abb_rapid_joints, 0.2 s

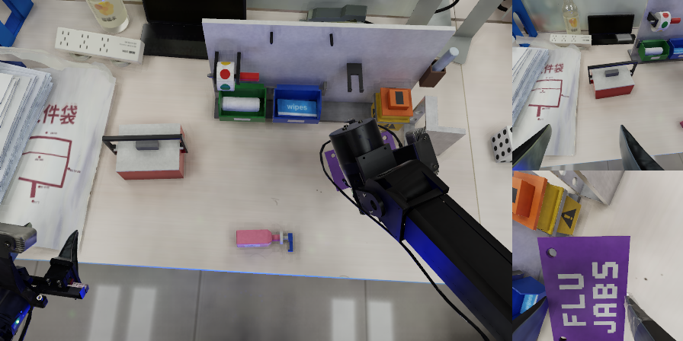R joints 29 102 76 -38 24 92, 405 -167 102, 51 -17 -84, -82 -38 -42, 74. L joints 5 27 34 -35 9 5, 236 295 206, 86 -8 -50, -9 -100 1, 64. Camera 162 13 759, 31 1 -95, 5 -100 1
T_ROB_R: MoveAbsJ [29.3,101.7,75.6,-37.7,24.0,92.0], vmax, fine, tool0;
T_ROB_R: g_MoveTo 73.9;
T_ROB_L: MoveAbsJ [4.5,27.3,34.5,-35.3,8.9,4.9], vmax, fine, tool0;
T_ROB_L: g_MoveTo 63.8;

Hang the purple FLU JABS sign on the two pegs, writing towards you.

T_ROB_R: MoveAbsJ [37.2,96.7,65.3,-8.9,36.7,93.1], vmax, fine, tool0;
T_ROB_R: g_MoveTo 61.8;
T_ROB_L: g_MoveTo 64.0;
